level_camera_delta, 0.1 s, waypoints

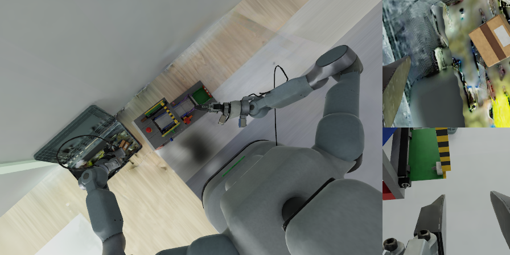R 28 960 154, -100 -1 3, 1 -100 0, 34. L -401 1102 -35, -4 91 42, 42 40 -82, 69. Camera 1283, 0 100 6, 100 0 0

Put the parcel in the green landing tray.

R500500500501500500501 L497508496498487492500
